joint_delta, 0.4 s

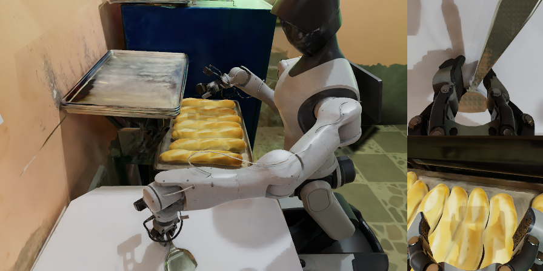R joints -92 -63 120 -127 -38 -13 57, 450 -352 173, 91 27 -33, 25 -96 -10, 121. L joints 9 -51 -20 -39 20 -52 -73, 556 410 23, 9 -11 -99, -76 -65 0, 24. Camera 435 916 786, -1 -82 -57, -100 1 0

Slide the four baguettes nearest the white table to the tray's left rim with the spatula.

R558577598524673642700500 L485504543499478504520476
